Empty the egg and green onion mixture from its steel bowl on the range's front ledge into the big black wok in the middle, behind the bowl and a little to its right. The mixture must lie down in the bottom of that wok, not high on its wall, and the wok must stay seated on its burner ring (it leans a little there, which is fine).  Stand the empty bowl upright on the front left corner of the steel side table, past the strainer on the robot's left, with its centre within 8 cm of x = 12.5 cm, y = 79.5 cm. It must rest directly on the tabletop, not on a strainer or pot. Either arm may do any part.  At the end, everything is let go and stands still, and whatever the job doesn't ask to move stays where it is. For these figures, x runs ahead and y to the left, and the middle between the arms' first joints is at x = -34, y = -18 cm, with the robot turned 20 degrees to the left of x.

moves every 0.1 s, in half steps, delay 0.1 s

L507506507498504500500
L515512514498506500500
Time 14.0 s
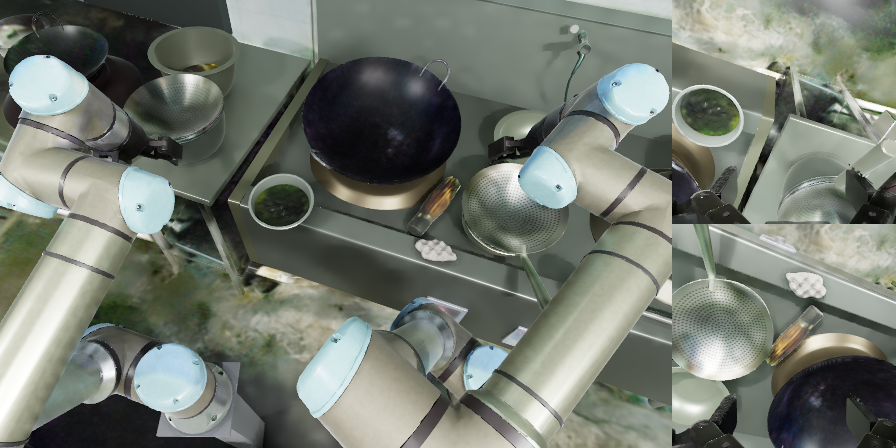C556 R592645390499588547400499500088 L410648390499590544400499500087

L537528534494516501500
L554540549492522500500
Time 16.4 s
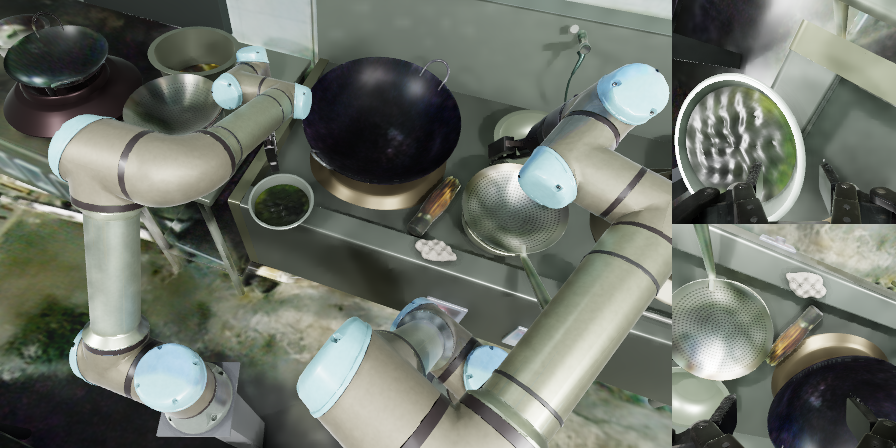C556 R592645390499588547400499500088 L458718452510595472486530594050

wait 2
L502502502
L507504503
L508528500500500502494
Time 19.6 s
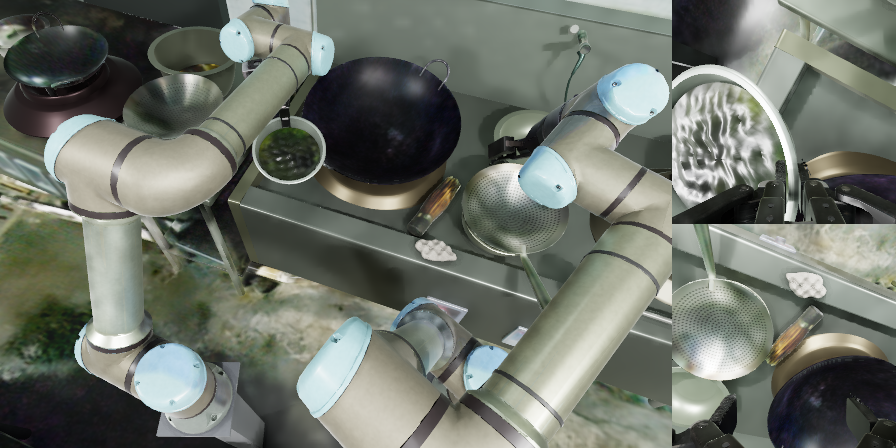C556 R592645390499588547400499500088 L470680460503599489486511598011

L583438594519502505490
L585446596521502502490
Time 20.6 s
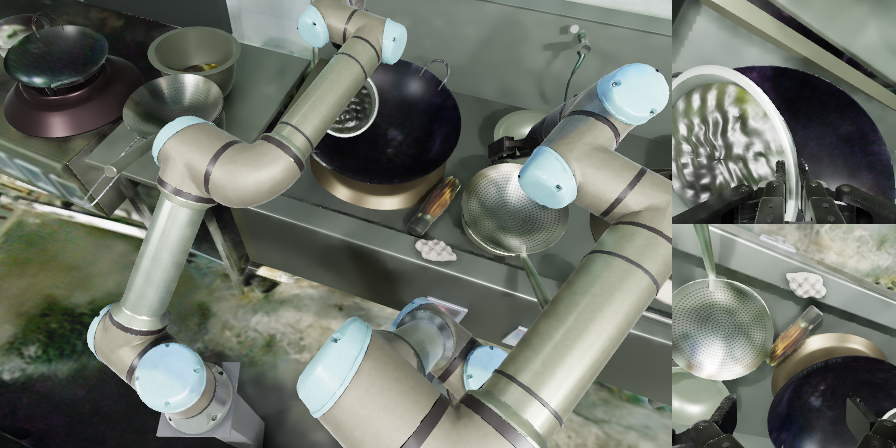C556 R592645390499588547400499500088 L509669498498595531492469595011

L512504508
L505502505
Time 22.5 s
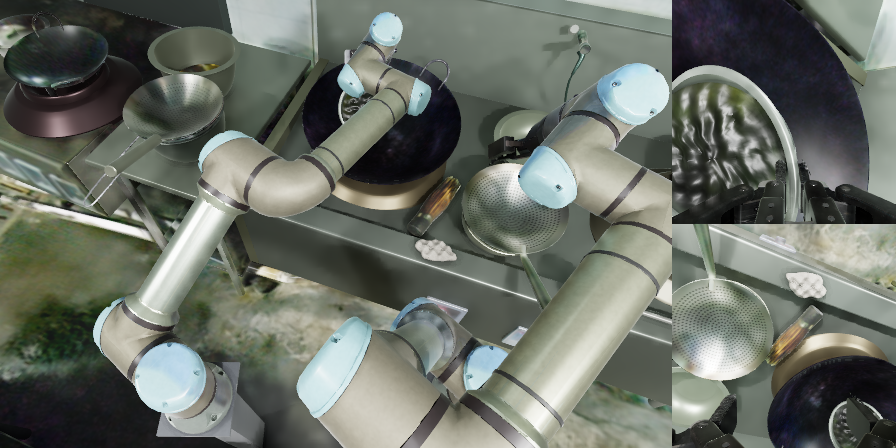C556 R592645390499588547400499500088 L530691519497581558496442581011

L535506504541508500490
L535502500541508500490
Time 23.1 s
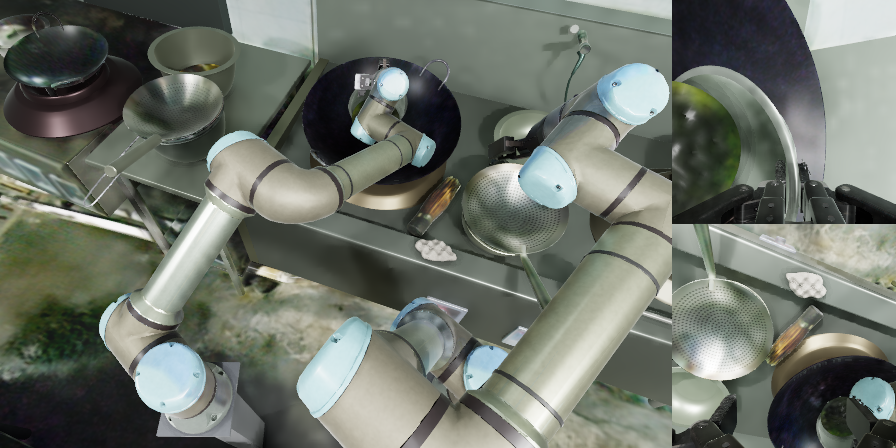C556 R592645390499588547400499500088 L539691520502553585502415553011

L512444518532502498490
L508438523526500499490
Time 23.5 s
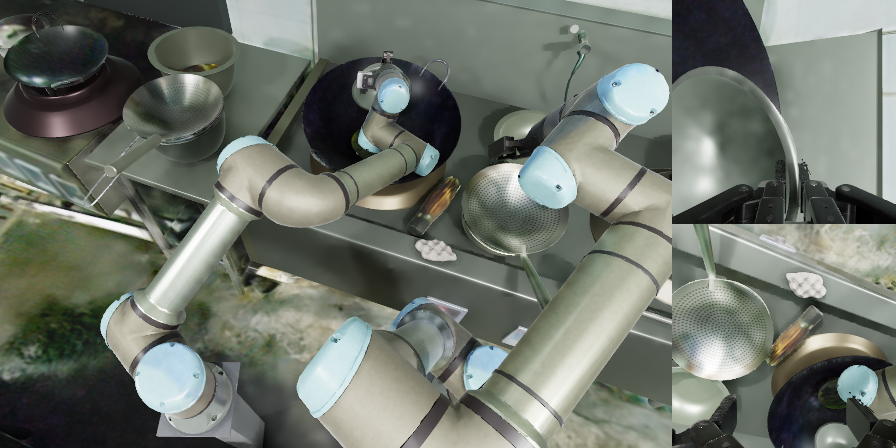C556 R592645390499588547400499500088 L541682523504536593501407536011

L503488506
L500494502
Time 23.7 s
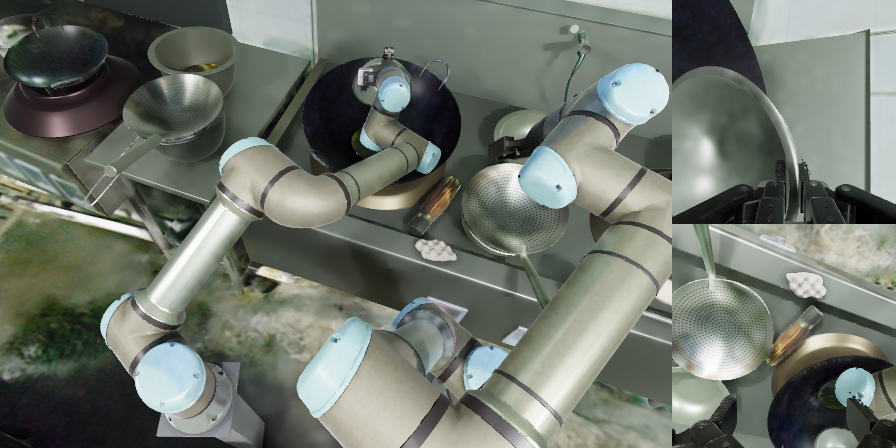C556 R592645390499588547400499500088 L541678525503532595501405532011

hold
hold
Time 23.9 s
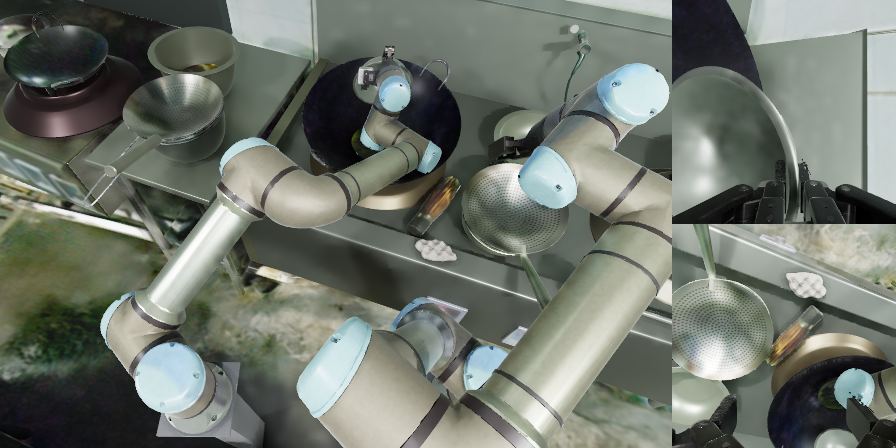C556 R592645390499588547400499500088 L541678525504532595501405532011

hold
hold
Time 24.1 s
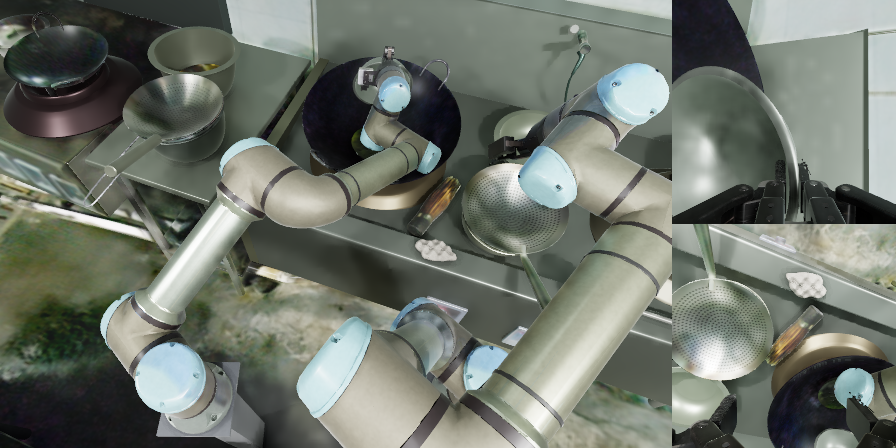C556 R592645390499588547400499500088 L541678525503532595501405532011

L493492495496498501490
L488486488492498500490
L469468473480494500490
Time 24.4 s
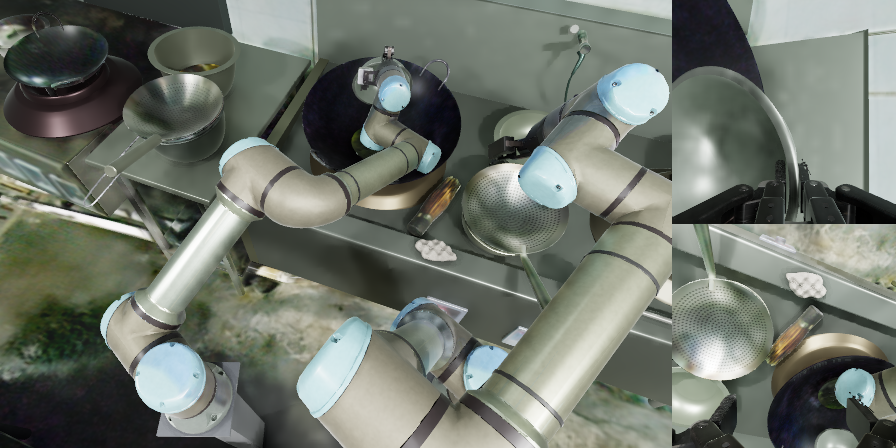C556 R592645390499588547400499500088 L541677524503533594501406533011

L456456461469490500490
L431438446455484498490
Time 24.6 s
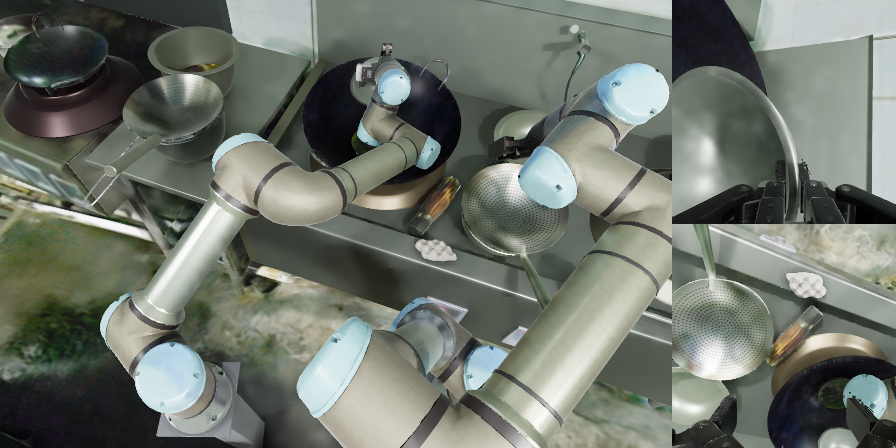C556 R592645390499588547400499500088 L538675522501540592501408540011

L417432436448482495490
L394434434446478494490
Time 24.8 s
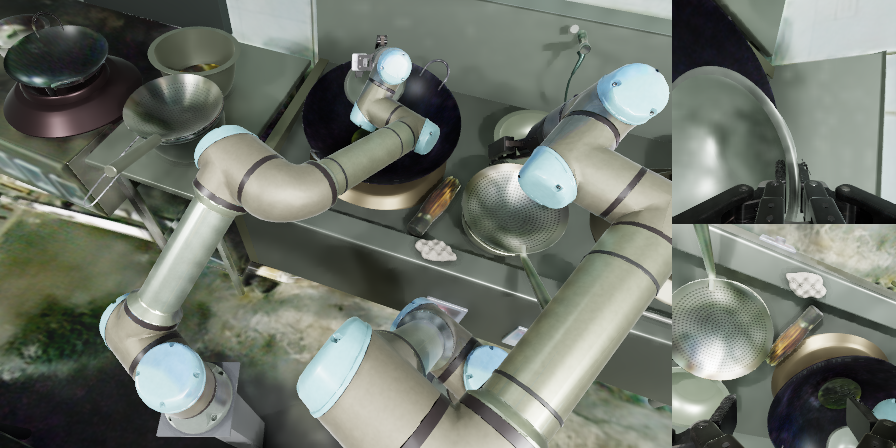C556 R592645390499588547400499500088 L532669517497553585498415553011

L386440436448474492490
L374452444451470491490
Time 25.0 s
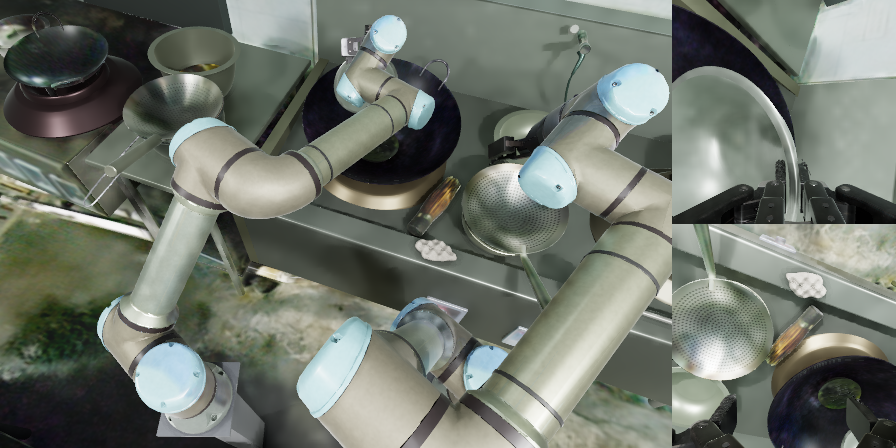C556 R592645390499588547400499500088 L522663511492567574492425566011

L366458448455468490490
L357472456461468489490
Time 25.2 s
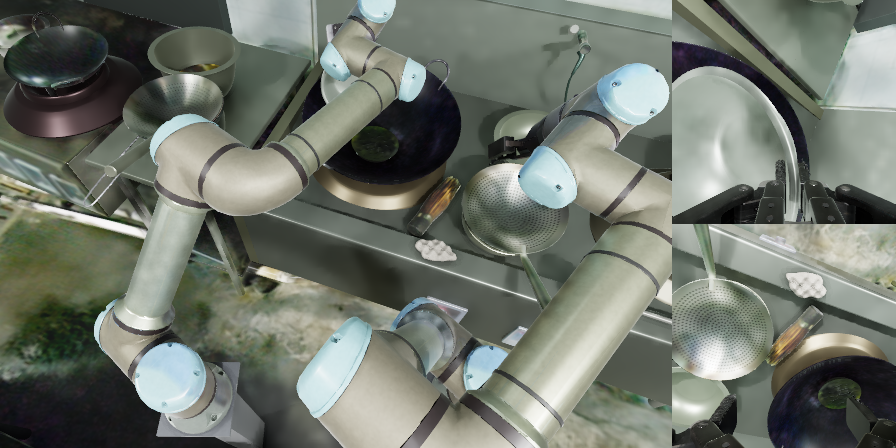C556 R592645390499588547400499500088 L510659506488578562483437576011

L356476458463466487490
L355486462467464486490
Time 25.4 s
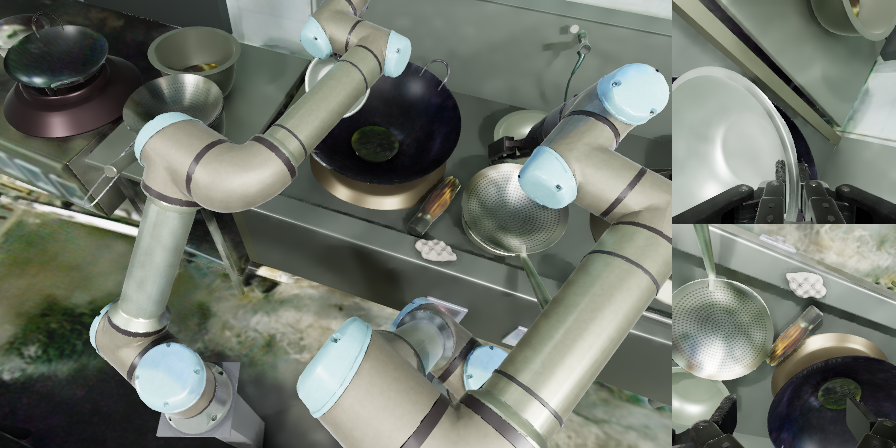C556 R592645390499588547400499500088 L497656502485585550473447581011

L353488465469464486490
L351500465473464485490
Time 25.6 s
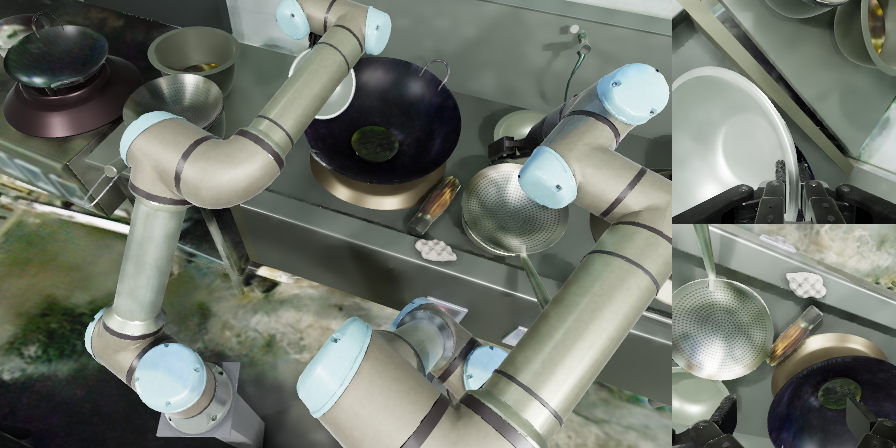C556 R592645390499588547400499500088 L484655499483591539462457582011

L351494465475462484490
L353498463477460484490
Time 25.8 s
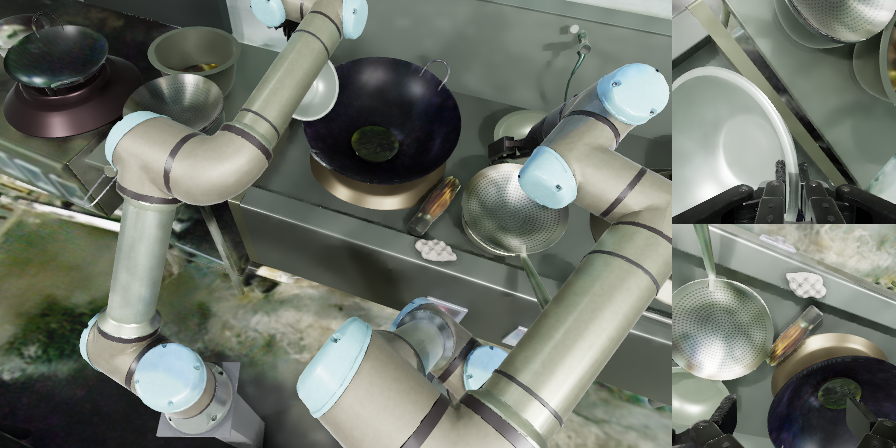C556 R592645390499588547400499500088 L470655495484594529451467580011

L353500465479460484490
L355508462480460481490
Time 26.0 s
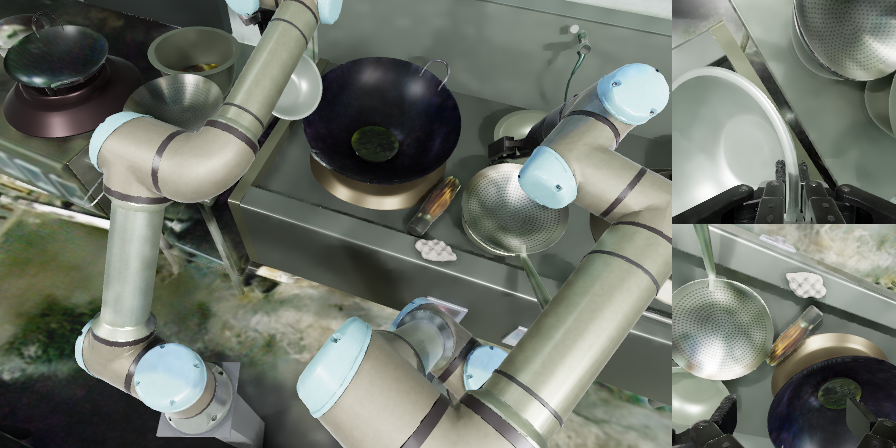C556 R592645390499588547400499500088 L456654492486597520439475575011

L354502460482458481490
L356504458484456481490
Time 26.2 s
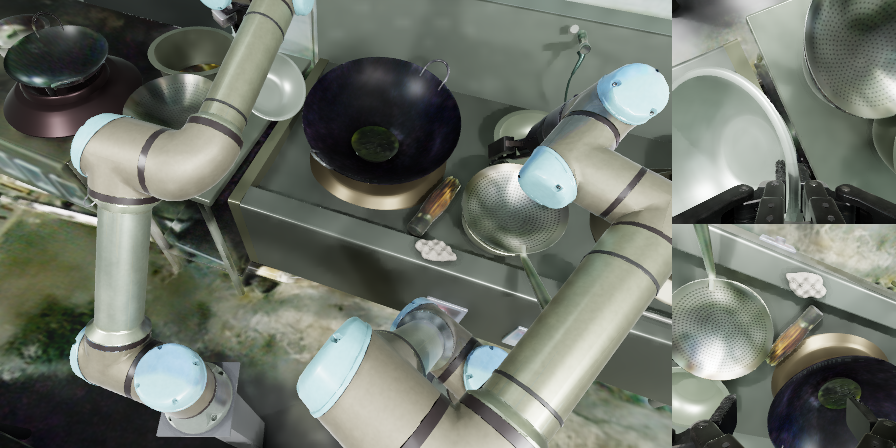C556 R592645390499588547400499500088 L446655490488598514431481570011

L356508458484456481490
L357508456486454478490
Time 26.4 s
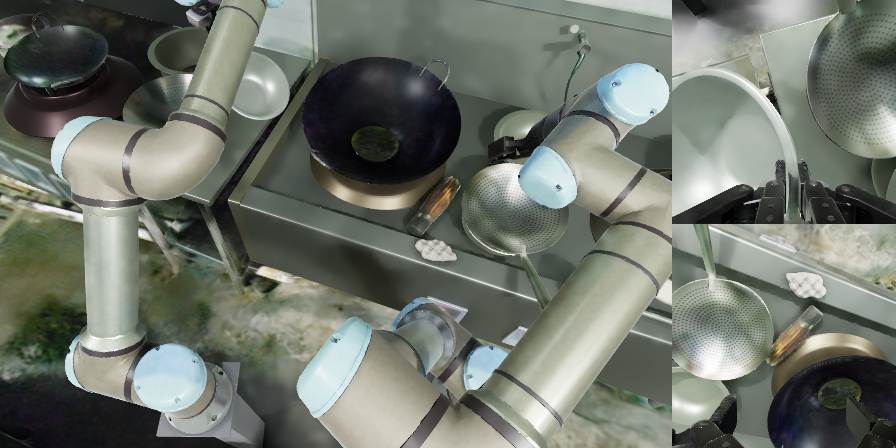C556 R592645390499588547400499500088 L430656485494600506419491558011

L357510456488454478490
L359510453492452479490
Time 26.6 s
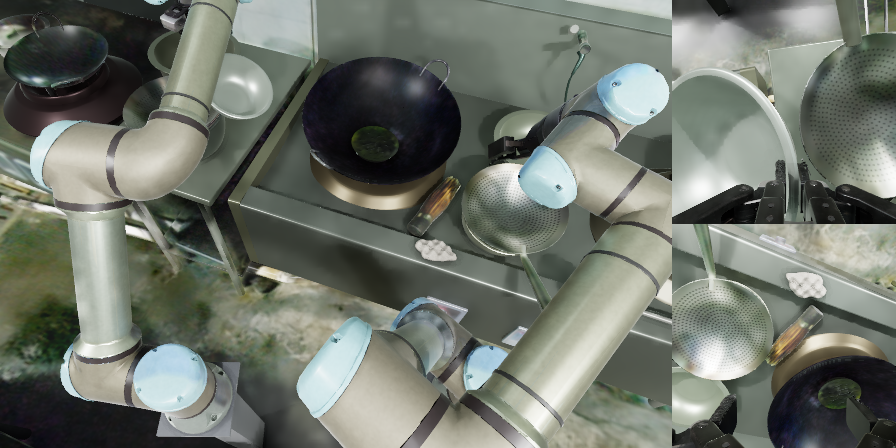C556 R592645390499588547400499500088 L416656481500600502411500546011

L359512453492452479490
L363510454494448479490
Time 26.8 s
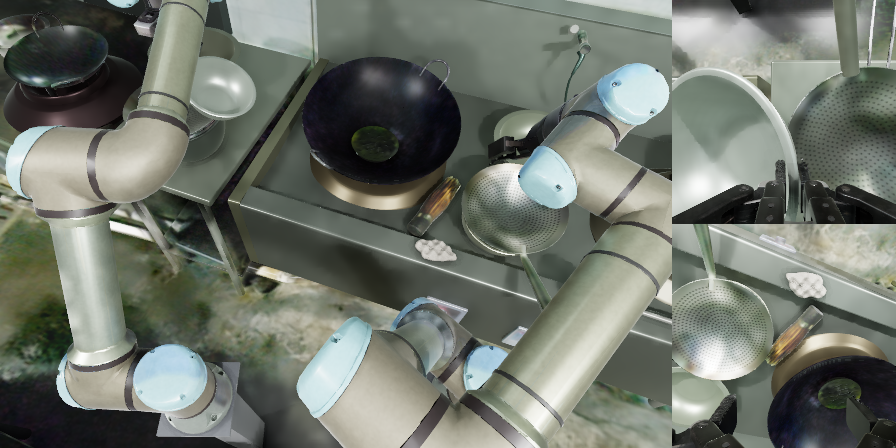C556 R592645390499588547400499500088 L403658477507600499405507532011

L364512456496448476490
L364514456498446478490
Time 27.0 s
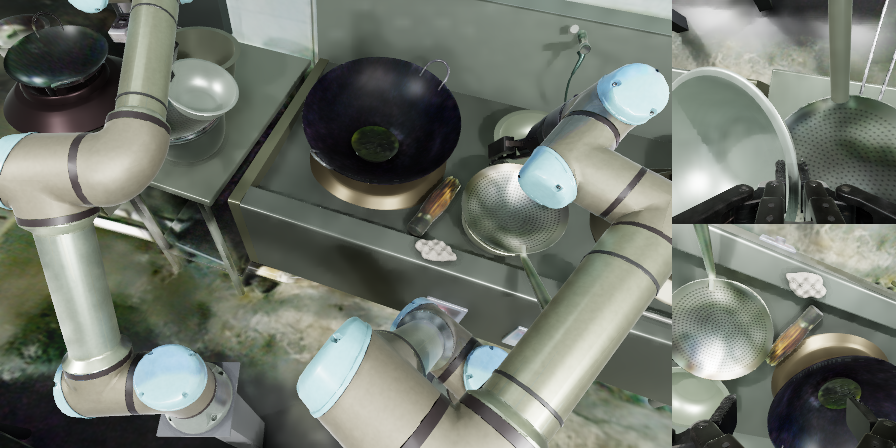C556 R592645390499588547400499500088 L394658474512599499403512520011

L362512459500446480490
L363512463503442481490
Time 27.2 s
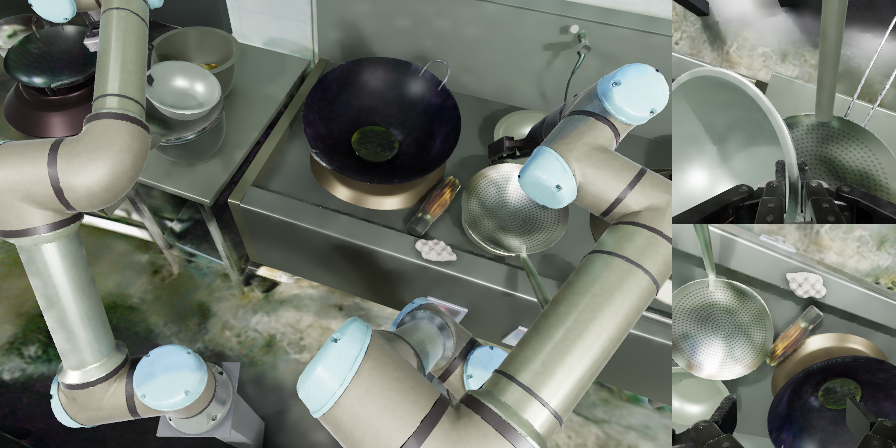C556 R592645390499588547400499500088 L378660469521598502402521499011

L363514467503442481490
L363518473505442481490
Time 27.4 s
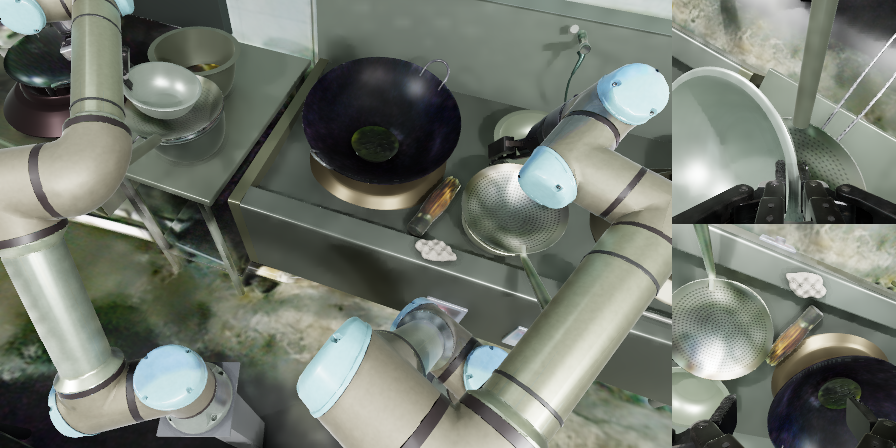C556 R592645390499588547400499500088 L365661465526596507405526481011

L362522479507444482490
L358534490507444484490
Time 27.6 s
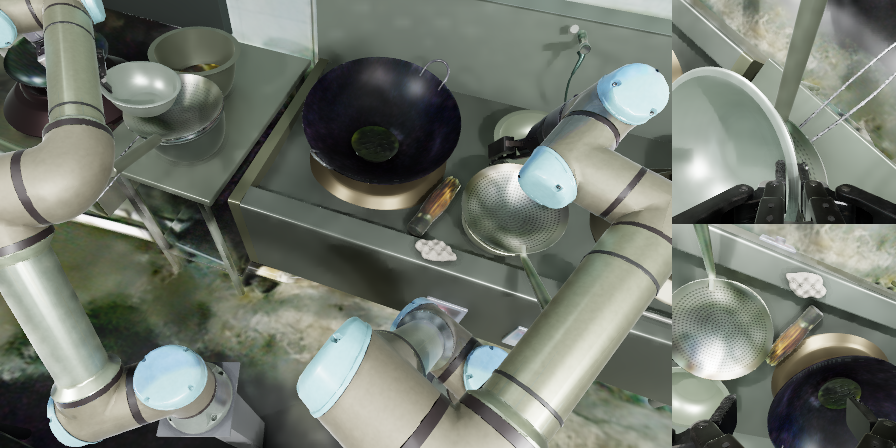C556 R592645390499588547400499500088 L353662463529595514412532465011

L357538498508446486490
L355546509506452487490
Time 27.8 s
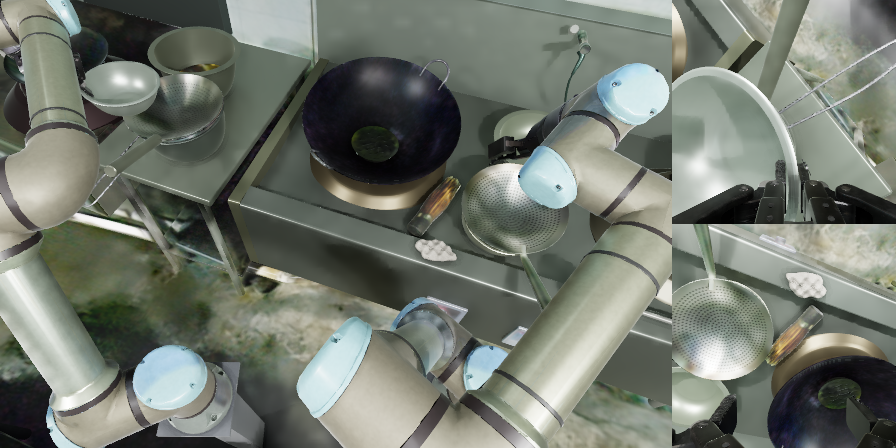C556 R592645390499588547400499500088 L340665462531593521421537451011

L356550515508458488490
L358562523506464491490
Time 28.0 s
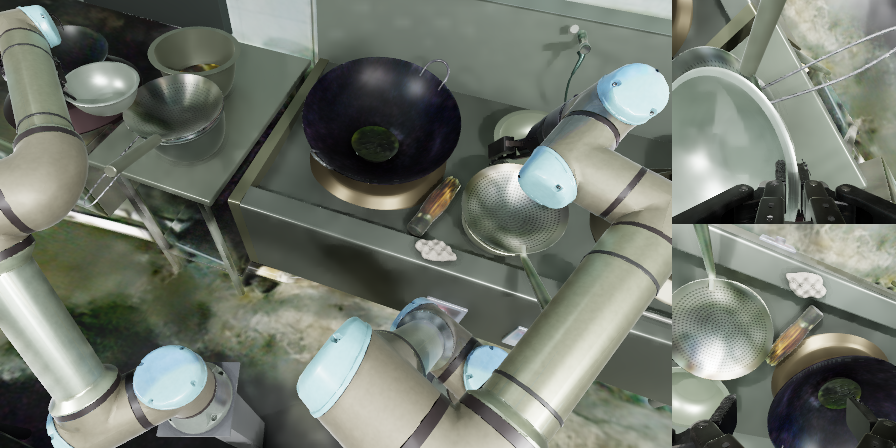C556 R592645390499588547400499500088 L330667462530591527428540443011

L362570526507466493490
L380594531505474495490
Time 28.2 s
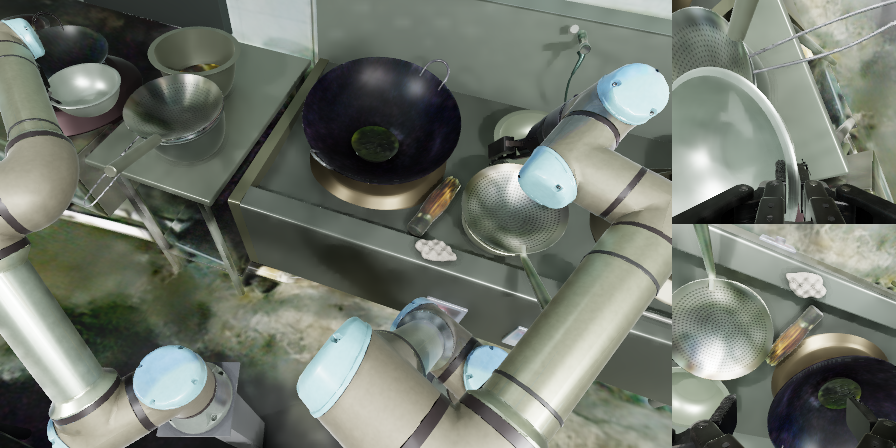C556 R592645390499588547400499500088 L314674464529589534439545435011

L396612530505480495490
L436638526502490498490
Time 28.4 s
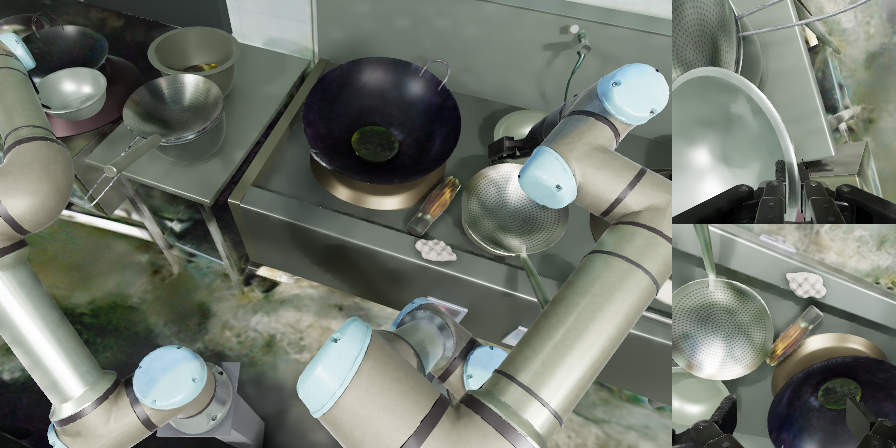C556 R592645390499588547400499500088 L305680466528589537444546431011

L461648522
L497654517500502500490
